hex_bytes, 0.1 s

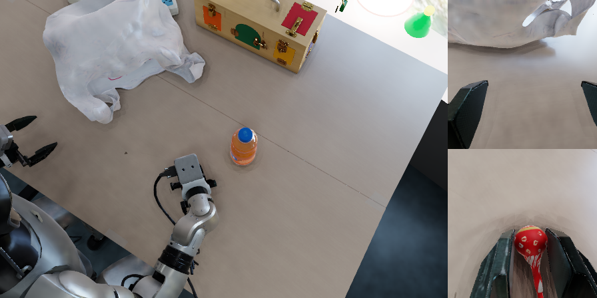R -88 953 262, -26 54 80, 95 0 31, 26. L -420 910 329, 73 25 64, 66 0 -75, 82. Camera 971, 0 95 30, 100 0 0

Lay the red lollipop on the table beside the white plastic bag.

8407EF7DE8027F380AFFF800800800800800800000
